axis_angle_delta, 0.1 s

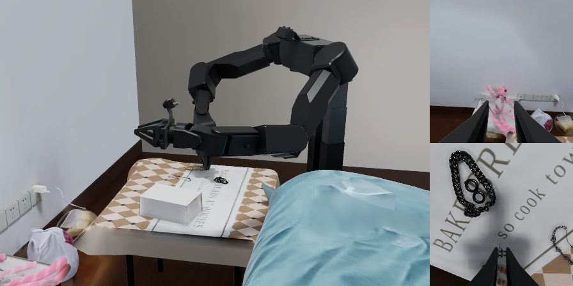R 376 -92 41, -2 0 -100, 100 6 -2, 10. L 711 299 360, 87 -50 5, -50 -87 0, 30. Camera 977 1693 832, -32 -88 -34, -94 34 0

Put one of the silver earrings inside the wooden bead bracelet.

right position: 1.0 -3.7 0.7; rotation: -0.67 -0.74 -0.05 1.2; gripper: 0.8
left position: 0.0 0.0 0.0; gripper: 3.0
